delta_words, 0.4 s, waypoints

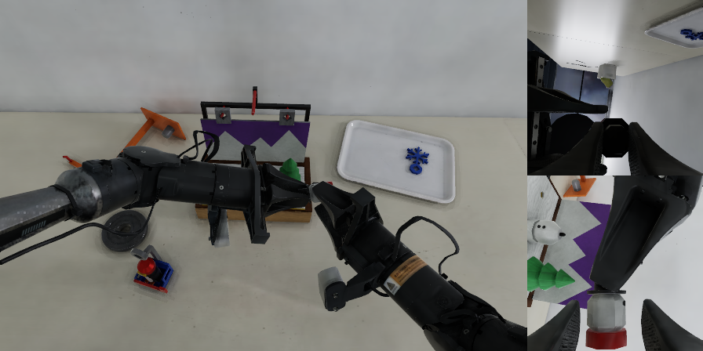R 87 407 244, -54 17 82, -17 -98 9, 42. L 50 416 261, 94 34 8, -12 11 99, 18. Camera 628, 0 81 58, 100 0 0

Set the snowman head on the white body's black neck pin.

R right 4 down 1 near 1 cw 1 open 1 L close 6
